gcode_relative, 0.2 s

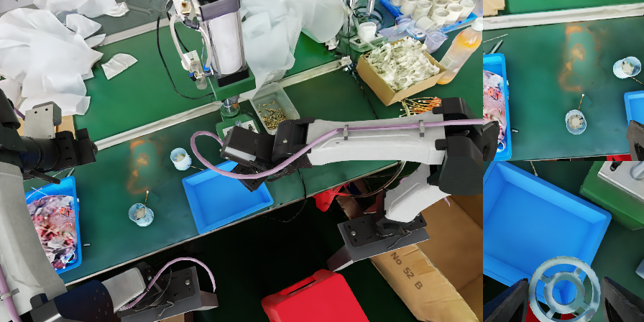R 201 -4 162, 40 25 -88, 56 -83 1, 51. L 275 353 312, 49 1 -87, -1 -100 -1, 90. Camera -110 30 809, 46 -3 -89, -26 -96 -10

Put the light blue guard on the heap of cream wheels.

T1 G91 G1 X4.3 Y-53.1 Z2.9 A-0.1 B-0.2 C-3.2 S45.5
